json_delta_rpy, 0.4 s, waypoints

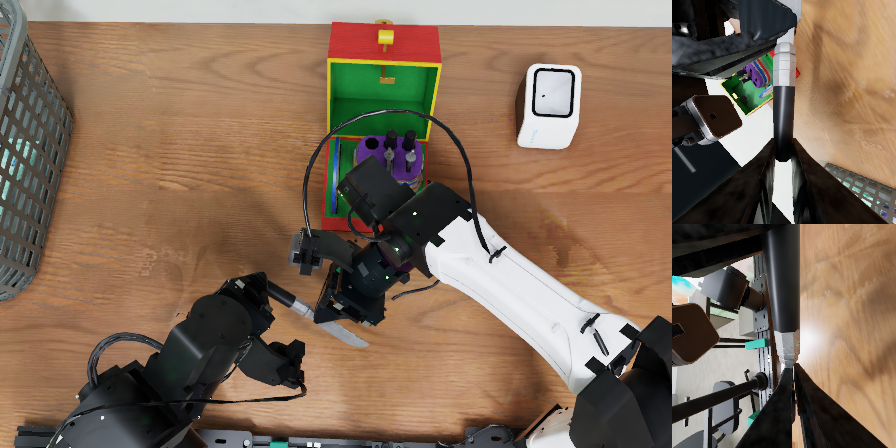R 171 49 170, -38 61 -69, 83 -10 -55, 5. L 201 130 217, 74 -27 -62, -36 62 -69, 17. Camera 27 26 893, 35 1 -94, 0 -100 -1

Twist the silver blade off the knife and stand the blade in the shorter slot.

{"right": {"position": {"x": 1.2, "y": -0.9, "z": -0.5}, "grip": 0.00}, "left": {"position": {"x": -0.5, "y": -1.0, "z": 0.2}, "rotation": {"roll": -0.3, "pitch": 0.3, "yaw": -0.5}, "grip": 0.35}}
